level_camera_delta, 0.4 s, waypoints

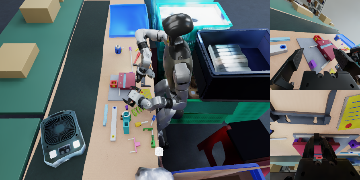R 21 912 791, -27 96 0, 0 0 -100, 14. L -42 862 652, -70 24 67, 54 -44 72, 82. Camera 948, 0 79 61, 100 0 0

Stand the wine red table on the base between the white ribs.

R500500511500499498486 L500500501500500500500
